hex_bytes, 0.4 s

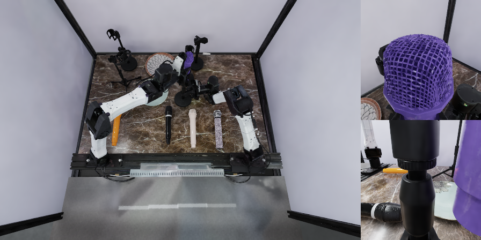R 23 945 529, -98 -1 -20, -20 1 98, 17. L 36 740 564, 63 23 75, 76 2 -65, 34. Camera 1034, 1 94 35, 100 -1 0

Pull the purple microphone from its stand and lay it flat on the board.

7B27EB8168087EC880FFFD2E7E26DE7FC9807C5FFF
